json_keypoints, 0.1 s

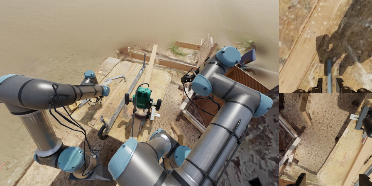R 372 -368 427, 46 0 -89, 0 100 0, 87. L 536 314 37, 0 0 -100, -9 100 0, 26. Camera -127 -39 923, 64 -2 -77, -1 -100 2
{"right": {"points": [317.6, -367.9, 533.4, 372.5, -421.0, 426.5, 372.4, -314.1, 426.9]}, "left": {"points": [535.9, 314.3, 156.8, 533.7, 336.9, 36.8, 537.9, 291.3, 36.9]}}

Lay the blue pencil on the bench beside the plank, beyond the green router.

{"right": {"points": [317.6, -367.9, 533.5, 372.5, -421.3, 426.6, 372.4, -313.7, 426.9]}, "left": {"points": [535.7, 315.4, 147.6, 533.0, 338.1, 27.5, 537.3, 292.4, 27.6]}}
